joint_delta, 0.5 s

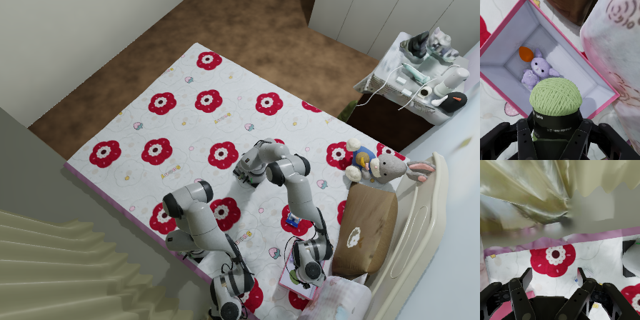R joints -49 -36 30 -153 21 119 64, 348 -410 275, 0 -1 -100, -99 13 0, 82. L joints -13 30 -27 -97 17 127 -101, 564 -92 185, 7 -3 -100, 82 -56 7, 69. Camera 296 -279 1729, -24 32 -91, 80 60 0

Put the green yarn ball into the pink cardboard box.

R500500500500500500500499 L474578536492536585479460
